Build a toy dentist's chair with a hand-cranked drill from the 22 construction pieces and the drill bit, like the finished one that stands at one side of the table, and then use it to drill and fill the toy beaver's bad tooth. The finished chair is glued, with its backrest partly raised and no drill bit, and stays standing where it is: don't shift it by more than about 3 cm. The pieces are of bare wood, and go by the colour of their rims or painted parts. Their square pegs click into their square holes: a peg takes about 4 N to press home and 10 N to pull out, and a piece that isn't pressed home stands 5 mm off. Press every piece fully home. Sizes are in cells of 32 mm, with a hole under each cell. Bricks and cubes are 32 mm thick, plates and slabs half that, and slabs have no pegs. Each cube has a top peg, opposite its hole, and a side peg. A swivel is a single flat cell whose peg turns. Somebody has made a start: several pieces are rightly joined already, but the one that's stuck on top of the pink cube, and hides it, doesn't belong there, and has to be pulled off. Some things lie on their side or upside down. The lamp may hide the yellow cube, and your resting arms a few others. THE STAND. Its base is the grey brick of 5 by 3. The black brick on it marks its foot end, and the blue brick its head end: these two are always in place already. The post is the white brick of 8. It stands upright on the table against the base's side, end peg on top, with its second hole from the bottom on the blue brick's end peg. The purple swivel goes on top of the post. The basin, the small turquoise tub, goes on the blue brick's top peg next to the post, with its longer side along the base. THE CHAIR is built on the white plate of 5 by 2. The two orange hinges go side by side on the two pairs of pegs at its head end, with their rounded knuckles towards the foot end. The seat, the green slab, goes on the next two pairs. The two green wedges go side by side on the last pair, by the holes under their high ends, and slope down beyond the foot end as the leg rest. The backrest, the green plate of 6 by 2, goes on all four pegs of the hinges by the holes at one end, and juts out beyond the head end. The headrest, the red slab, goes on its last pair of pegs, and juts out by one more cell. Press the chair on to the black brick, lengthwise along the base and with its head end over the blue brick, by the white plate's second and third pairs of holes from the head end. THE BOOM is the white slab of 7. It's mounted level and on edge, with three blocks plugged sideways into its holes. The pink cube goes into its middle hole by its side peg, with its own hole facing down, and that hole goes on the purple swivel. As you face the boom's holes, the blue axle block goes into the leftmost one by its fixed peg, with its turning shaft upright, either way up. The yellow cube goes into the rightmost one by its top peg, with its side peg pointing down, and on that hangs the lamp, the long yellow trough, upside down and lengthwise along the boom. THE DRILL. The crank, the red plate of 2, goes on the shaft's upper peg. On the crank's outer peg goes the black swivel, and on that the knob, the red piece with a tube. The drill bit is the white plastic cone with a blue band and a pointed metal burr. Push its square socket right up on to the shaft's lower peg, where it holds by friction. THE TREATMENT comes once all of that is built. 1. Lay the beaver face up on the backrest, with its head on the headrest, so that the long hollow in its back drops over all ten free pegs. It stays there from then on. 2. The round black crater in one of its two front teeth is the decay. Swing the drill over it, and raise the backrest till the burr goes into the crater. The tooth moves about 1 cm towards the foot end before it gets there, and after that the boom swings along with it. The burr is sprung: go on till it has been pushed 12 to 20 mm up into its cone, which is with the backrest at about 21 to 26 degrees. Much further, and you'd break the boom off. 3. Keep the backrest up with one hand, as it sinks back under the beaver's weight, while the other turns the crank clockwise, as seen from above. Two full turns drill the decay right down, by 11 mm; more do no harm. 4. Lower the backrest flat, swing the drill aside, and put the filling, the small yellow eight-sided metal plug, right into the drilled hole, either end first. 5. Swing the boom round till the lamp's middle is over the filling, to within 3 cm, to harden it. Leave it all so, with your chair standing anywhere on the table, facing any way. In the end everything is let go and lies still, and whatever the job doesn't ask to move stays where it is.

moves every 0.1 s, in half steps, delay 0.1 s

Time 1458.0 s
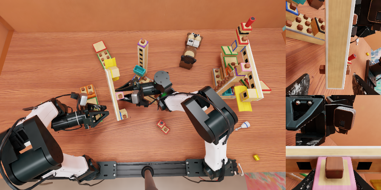C570 R473660311402499482488428568031 L464667296592522533538431439052

R508516501491502496490 L503488507505498495500
R508516501491502496490 L502488509507498495500
R508516501491502496490 L502488509507498495500
R508516501491502496490 L502488509507498495500
R506516499491502496490 L502488509505498495500
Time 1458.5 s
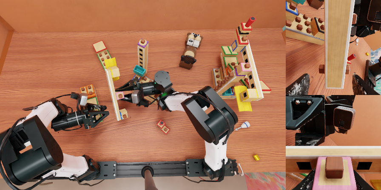C570 R473660311402499482488428568031 L464667296592522532538431439052

R504516499491500496490 L502488509505498495500
R504518499491500496490 L502490509505498497500
R504516499493500497490 L500492508505498497500
R504514499493500497490 L500492508505498497500
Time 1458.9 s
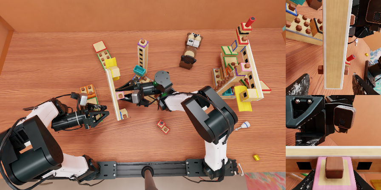C570 R474661311402499482488428568031 L464667296592521533538431439052

R504514499493502497490 L500492508505498497500
R504514499493502497490 L500492508505498497500
R504514499493502497490 L500492508505498497500
R504514499493502497490 L500492508505498497500
R504514499493502497490 L500494508
R504514499493502497490 L499496506
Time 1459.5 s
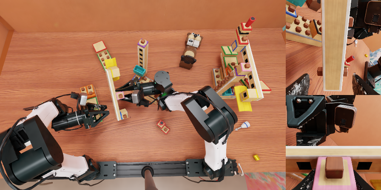C570 R474661311402499482488428568031 L464666296592520533537431439052

R504512499493500497490 L499498504
R505512497494500497490 L499498504
R504510499
R504510499
